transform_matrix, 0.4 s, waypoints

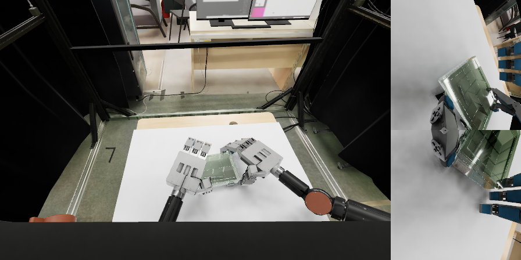R 459 -185 25, -4 5 -100, -100 -6 4, 101, tips -99 -41 148, -153 -187 136, -111 -185 140, -62 -169 138. L 423 -14 66, 18 4 -98, 97 18 18, 138, tips -104 38 147, -154 201 130, -123 215 130, -92 230 129. Base. Head 0 50. Camera 129 -1 701, 64 1 -77, 0 -100 -1
right matrix: 0.057 -0.997 -0.044 0.459 -0.997 -0.059 0.053 -0.185 -0.055 0.041 -0.998 0.025; gripper: 0.101; thumb: -0.099 -0.041 0.148; index: -0.153 -0.187 0.136; middle: -0.111 -0.185 0.140; ring: -0.062 -0.169 0.138
left matrix: -0.188 0.966 0.180 0.423 0.982 0.185 0.037 -0.014 0.003 0.183 -0.983 0.066; gripper: 0.138; thumb: -0.104 0.038 0.147; index: -0.154 0.201 0.130; middle: -0.123 0.215 0.130; ring: -0.092 0.230 0.129
base: 0.000 0.000 0.000
head: 0.001 0.874

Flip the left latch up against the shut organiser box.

right matrix: 0.050 -0.997 -0.053 0.459 -0.997 -0.053 0.064 -0.185 -0.067 0.050 -0.997 0.025; gripper: 0.095; middle: -0.111 -0.186 0.140
left matrix: -0.180 0.967 0.180 0.415 0.984 0.178 0.027 0.000 -0.006 0.182 -0.983 0.066; gripper: 0.139; thumb: -0.102 0.038 0.147; index: -0.154 0.200 0.130; ring: -0.092 0.229 0.129
head: 0.000 0.872
